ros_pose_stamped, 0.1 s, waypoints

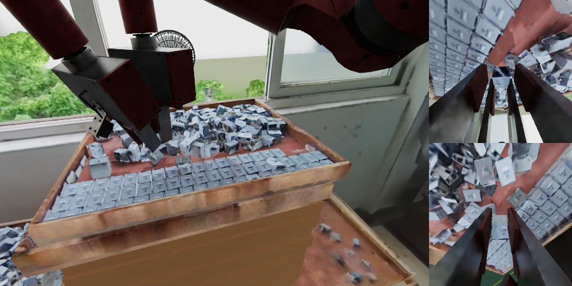R 444 14 52, 1 -2 -100, -79 -61 1, 19. L 424 41 53, 24 -34 -91, 80 61 -1, 34. Base. Head -14 30. Camera 85 -11 223, 85 -18 -49, -22 -97 -2
right_pose: {position: {x: 0.4444, y: 0.0145, z: 0.0524}, orientation: {x: 0.898, y: -0.439, z: 0.006, w: 0.007}}
right_gripper: {position: 0.0190}
left_pose: {position: {x: 0.4236, y: 0.0410, z: 0.0534}, orientation: {x: 0.433, y: 0.876, z: -0.099, w: 0.187}}
left_gripper: {position: 0.0335}
base: {forward: 0.0000, left: 0.0000, turn_left: 0.000}
head: {pan: -0.245, tilt: 0.521}

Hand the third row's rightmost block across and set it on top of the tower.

right_pose: {position: {x: 0.4445, y: 0.0145, z: 0.0523}, orientation: {x: 0.898, y: -0.440, z: 0.007, w: 0.006}}
right_gripper: {position: 0.0000}
left_pose: {position: {x: 0.4242, y: 0.0404, z: 0.0516}, orientation: {x: 0.433, y: 0.877, z: -0.099, w: 0.186}}
left_gripper: {position: 0.0000}
base: {forward: -0.0006, left: -0.0006, turn_left: 0.000}
head: {pan: -0.241, tilt: 0.518}
